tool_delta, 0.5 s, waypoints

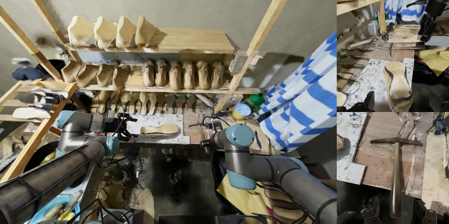R 213 667 244, -3 96 26, 99 -1 14, 62. L -177 594 306, 79 59 16, 19 2 -98, 88. Camera 752, -2 82 57, 100 2 0

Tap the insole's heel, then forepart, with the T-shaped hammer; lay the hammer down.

done
